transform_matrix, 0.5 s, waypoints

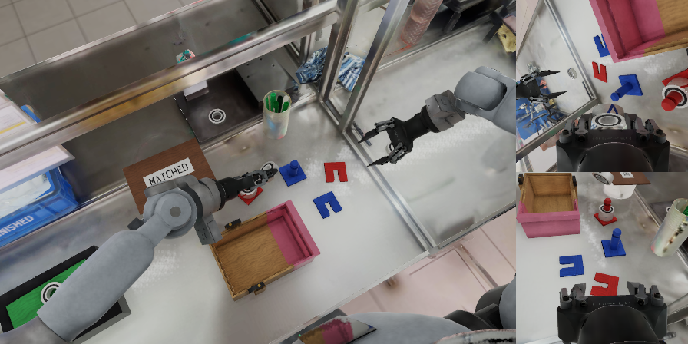R 405 -354 123, 18 64 -75, 98 -16 10, 66. L 443 -84 169, 20 -79 -58, 36 60 -71, 52. Camera 129 85 988, 37 -17 -91, -42 -91 0
right matrix: 0.056 0.983 0.176 0.405 0.755 -0.158 0.636 -0.354 0.653 0.097 -0.751 0.123; gripper: 0.066
left matrix: -0.910 0.364 0.197 0.443 0.070 0.604 -0.794 -0.084 -0.408 -0.709 -0.576 0.169; gripper: 0.052

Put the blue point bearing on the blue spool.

right matrix: -0.190 0.981 -0.026 0.421 0.929 0.188 0.320 -0.487 0.319 0.037 -0.947 0.074
left matrix: -0.515 0.836 0.188 0.465 0.502 0.472 -0.725 -0.121 -0.695 -0.279 -0.663 0.131; gripper: 0.040
